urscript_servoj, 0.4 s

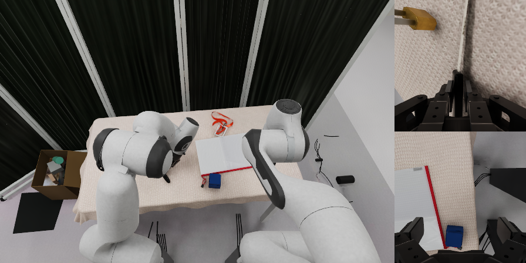R joints -1 -41 0 -153 -1 113 45, 334 -252 314, 1 -2 -100, -100 -1 -1, 85. L joints -16 27 -3 -126 23 119 -119, 412 183 27, -37 45 -81, 51 -63 -59, 13. Camera -105 11 1156, 56 0 -83, 0 -100 0
servoj([-0.0115, -0.7079, 0.0082, -2.6719, -0.0124, 1.9769, 0.7844]) # right
rq_move(0) # right
servoj([-0.2745, 0.4744, -0.0450, -2.1907, 0.3970, 2.0804, -2.0830]) # left
rq_move(217) # left

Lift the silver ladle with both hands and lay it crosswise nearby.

servoj([-0.2691, 0.3859, -0.0573, -2.2045, 0.3777, 2.0086, -2.0557]) # left
rq_move(255) # left
